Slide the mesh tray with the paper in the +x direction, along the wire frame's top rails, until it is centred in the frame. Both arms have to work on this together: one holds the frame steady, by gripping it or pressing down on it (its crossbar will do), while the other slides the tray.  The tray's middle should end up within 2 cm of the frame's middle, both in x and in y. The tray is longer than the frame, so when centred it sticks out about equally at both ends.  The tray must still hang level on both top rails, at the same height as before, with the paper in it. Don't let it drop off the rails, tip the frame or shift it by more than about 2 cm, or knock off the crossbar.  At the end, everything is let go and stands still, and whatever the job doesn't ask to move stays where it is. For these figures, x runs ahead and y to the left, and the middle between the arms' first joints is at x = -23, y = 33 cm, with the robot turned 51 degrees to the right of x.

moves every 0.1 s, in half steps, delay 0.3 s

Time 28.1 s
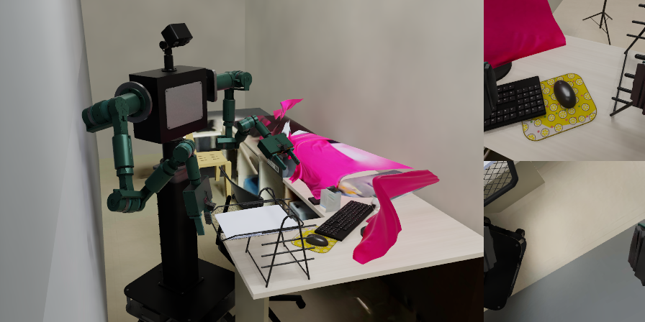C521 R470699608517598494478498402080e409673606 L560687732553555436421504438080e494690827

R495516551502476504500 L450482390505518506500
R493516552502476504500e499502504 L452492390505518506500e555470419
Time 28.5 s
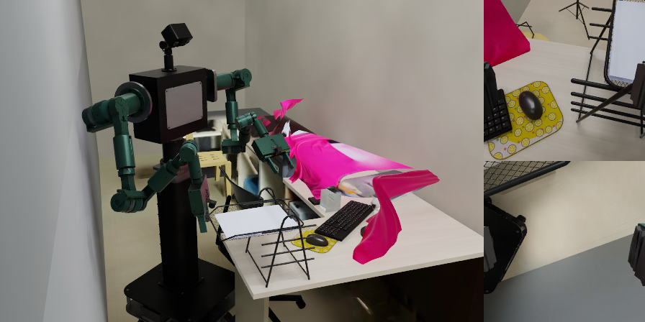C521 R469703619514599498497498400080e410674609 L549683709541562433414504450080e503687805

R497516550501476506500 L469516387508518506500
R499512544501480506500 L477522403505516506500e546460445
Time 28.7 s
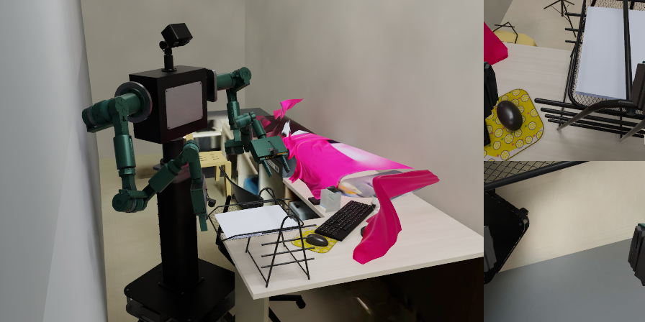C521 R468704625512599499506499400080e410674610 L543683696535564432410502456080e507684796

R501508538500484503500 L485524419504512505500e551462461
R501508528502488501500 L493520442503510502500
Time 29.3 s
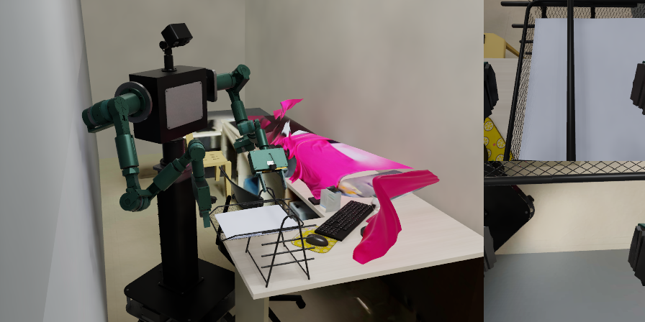C521 R468707637509600502527500404080e412675613 L538689669521571433405500470080e519673779

hold
hold
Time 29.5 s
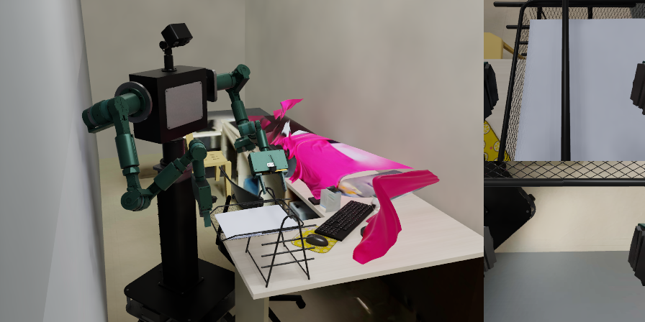C521 R468708638508600502529500404080e413674612 L537690667520572433404499471080e520672778

hold
R501506498 L499508492498502499490
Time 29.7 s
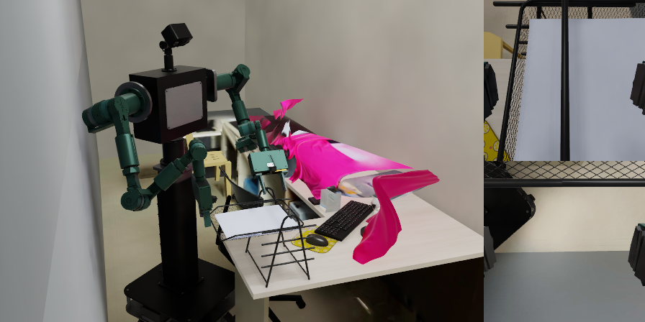C521 R468708638509600502529500404080e413674612 L537690667520572433404499470080e521671778

R500512497 L502514484498502499490
R500522497 L506522475500500500481
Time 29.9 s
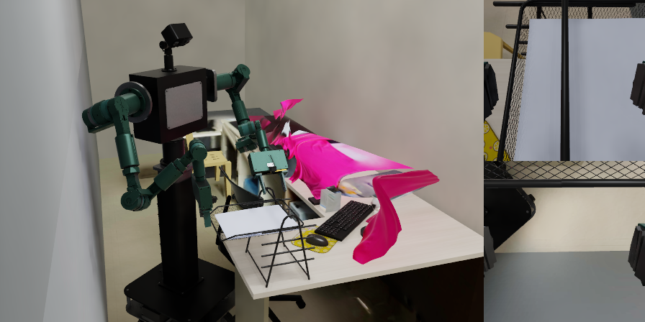C521 R468708638509600502529500404080e413674612 L537690667520572433404499471080e521671778

R501530496 L508530469500500500484e524484491
R501530498 L508532466500500500476e529482492
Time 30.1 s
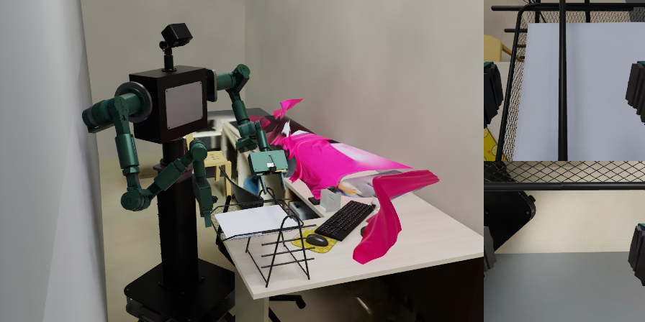C521 R468708638509600503529500404080e412674612 L537691666520571432404499471072e521671778

R501530498 L510534467501500498484
R504530501e488500493 L509526474498500499476
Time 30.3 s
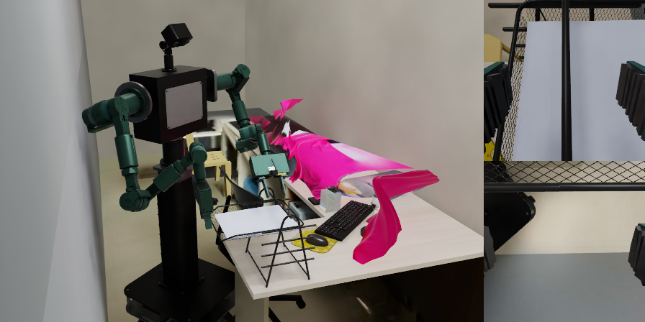C521 R469711638509600503528500404080e411675612 L538694663520571432404499471058e522670777

R508530503e490500493 L506520482498500499484
R510520503 L502508491500500500470e520488497
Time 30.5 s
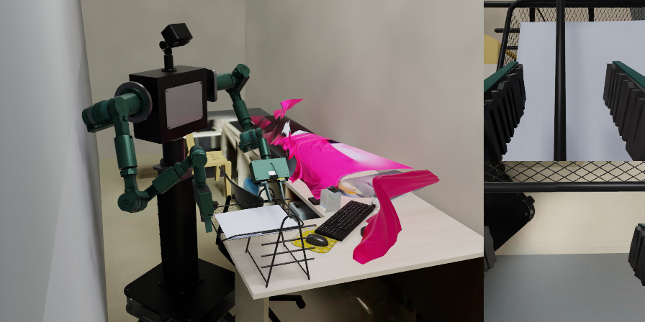C521 R469714638509600503528500404080e409676612 L539698660520571433404500471042e524668776

R510512503 L500502497500500500478e526488499
R506506502 L503500500500500500487
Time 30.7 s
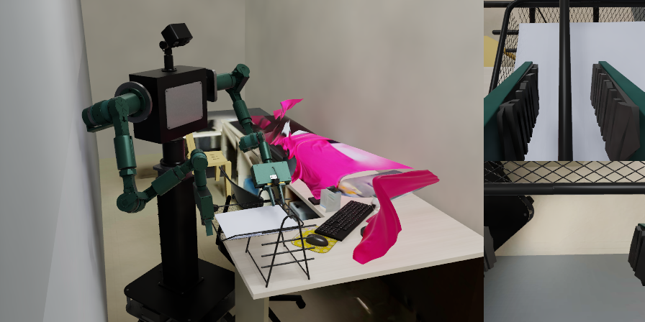C521 R470717638509600503529500404080e408676612 L540700657520571432404500471026e524667775

L500500500500500500494
L498500499500500500494
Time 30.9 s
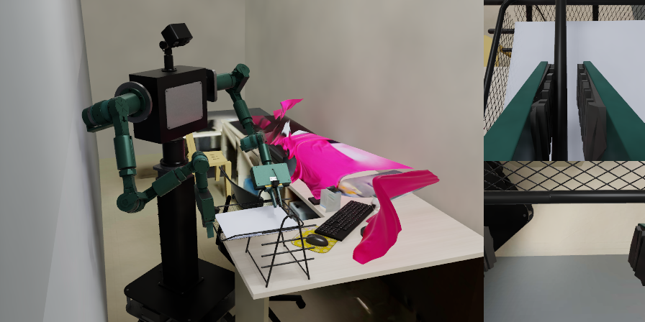C521 R470719638509600502528500404080e408676612 L540701656521571433404500471010e526666775

L500500500500500500494
R504500501
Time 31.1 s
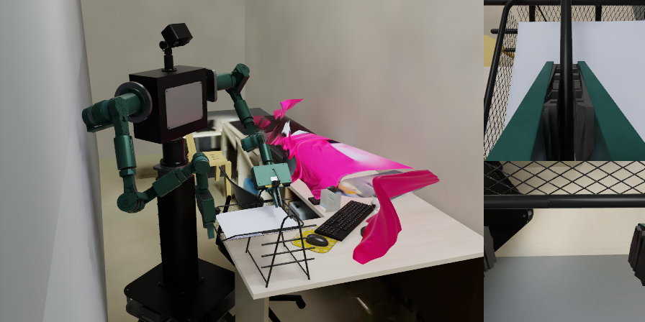C521 R471720638509600502528500404080e408676612 L541701656521571433404500471007e527666775

R510500503
R516500505
R522500507
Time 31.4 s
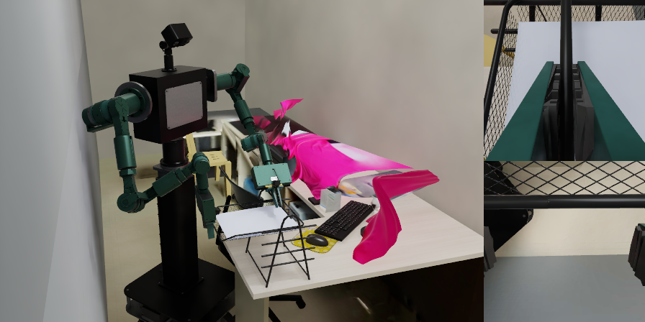C521 R471720638508600502528500404080e408676612 L541701656521571433404500471007e527666775

R528498509
R533498512
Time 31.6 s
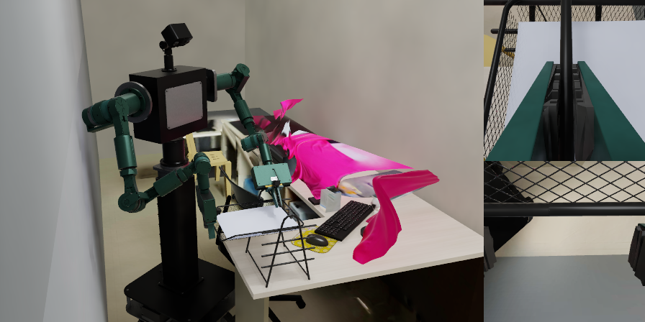C521 R472720638508600502528500404080e409676613 L541701656521571433404500471007e527666775

R540498513
R545498513
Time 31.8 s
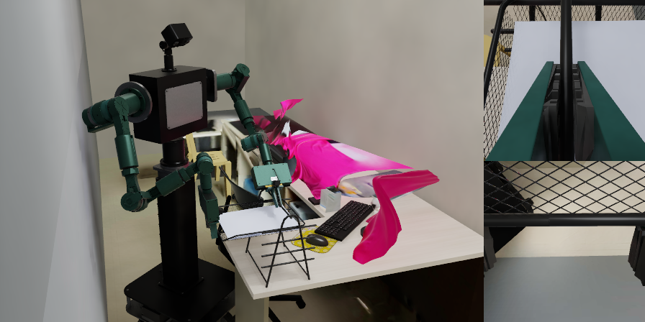C521 R474720639508600502528500404080e411675614 L541701656521571433404500471007e527666775

R548498516
R548500516
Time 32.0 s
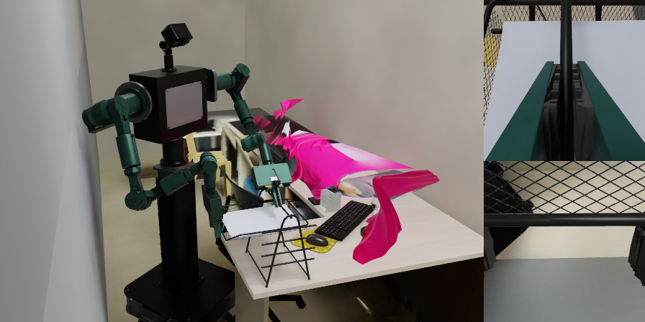C521 R478720640508600502528500404080e415675615 L541701656521571433404500471007e527666775

R542498514
R536498512
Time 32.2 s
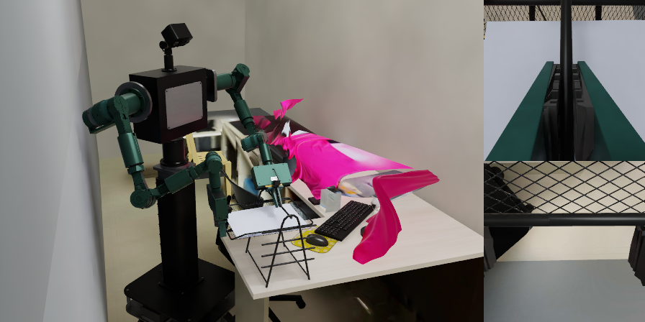C521 R483720641508600502528500404080e419673617 L541701656521571433404500471007e527666775

R530498510
R526498509
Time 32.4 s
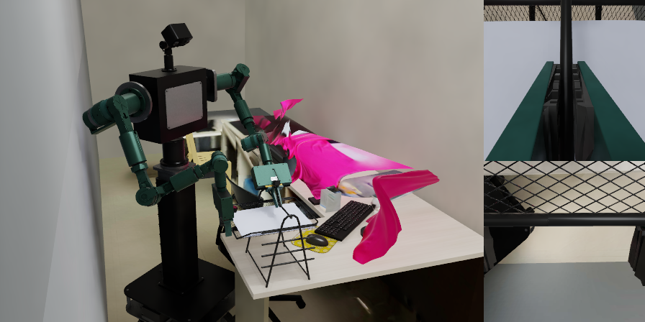C521 R488720643508600503528500404080e422672620 L541701656521571433404500471007e527666775

R521500506
R515500504
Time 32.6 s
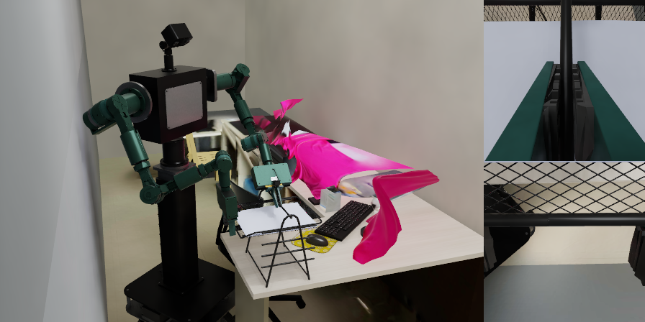C521 R492720644508600503528500404080e425671621 L541701656521571433404500471007e527666775

R506498502
hold
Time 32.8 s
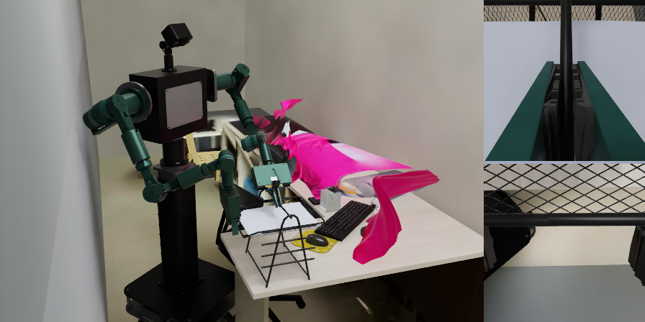C521 R494720645508600503528500404080e427670622 L541701656521571433404500471007e527666775

hold
hold
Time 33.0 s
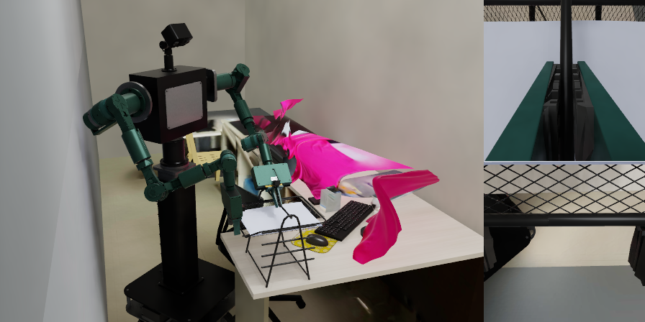C521 R495720645508600503528500404080e428669623 L541701656521571433404500471007e527666775

R491500498 L500500500500500500526
R482500494 L500500500500500500526
R470494490 L500500500500500500540
R460490487 L500500500500500500529
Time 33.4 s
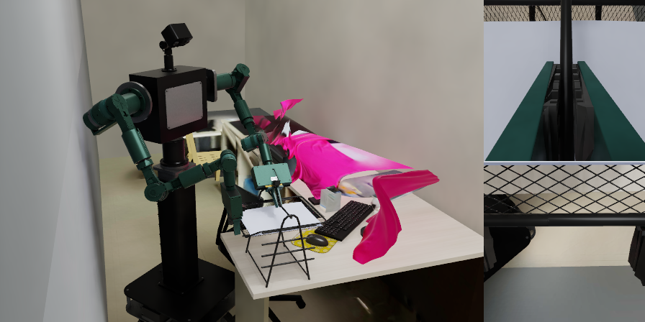C521 R496720645509600503528500404080e428670623 L541701656521571433404500471009e527666775

R460480487 L497488508500500500532e524492505
R463474490 L495474516500500500521e528492509
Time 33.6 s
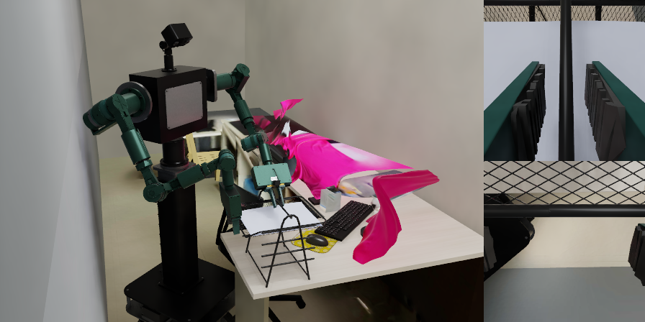C521 R494719645509600502529500404080e426670622 L541701656521571433404500471029e527666775

R470468490 L491456528500500500515
R474464491 L490446537500500500506
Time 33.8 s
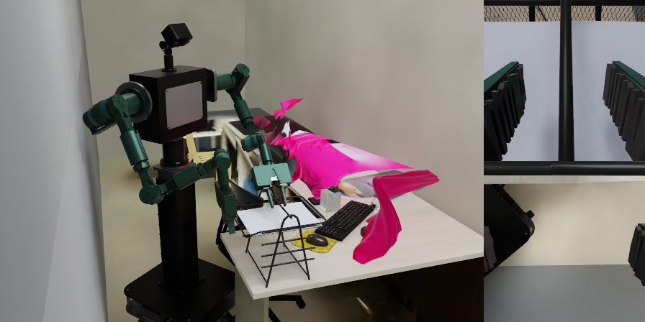C521 R489718644509600502529500404080e424671620 L540700656520571432404500471052e528666775

R483470492 L489442539500500500508
R491478496 L489440539500500500505
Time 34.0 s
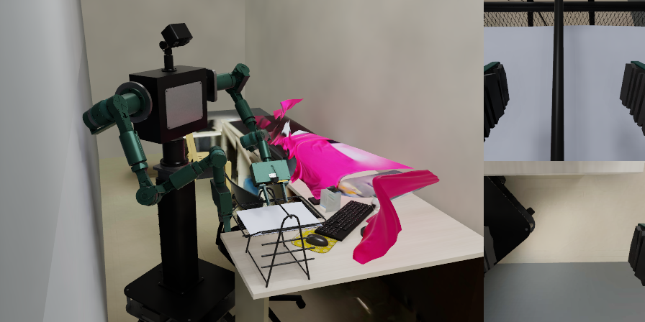C521 R485715643509600502529500404080e422671618 L539696658520571432404500471068e531665776

R496488499 L490452530
L494466521
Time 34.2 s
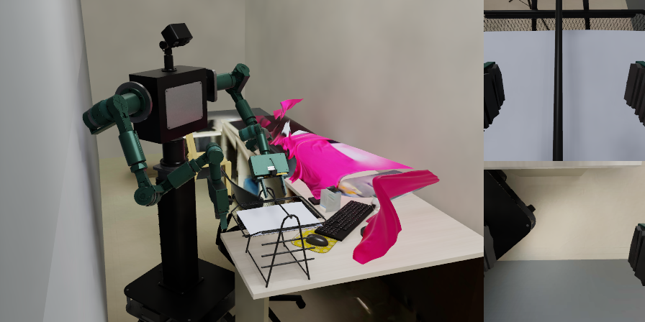C521 R482711642509600503529500404080e422671617 L537690662520570432404500471074e532665777

L497484510e516492502
L500496503e513494502
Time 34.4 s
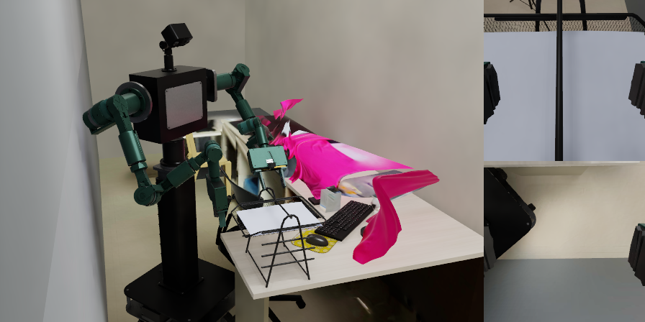C521 R482709642509600503529500404080e422671616 L536684666520570432404500472078e533665777

hold
hold
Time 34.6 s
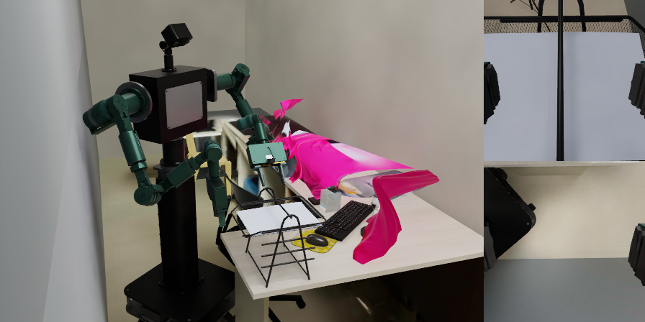C521 R481709642509600502529500404080e422671616 L536681668520571432404500471078e534664778

hold
hold
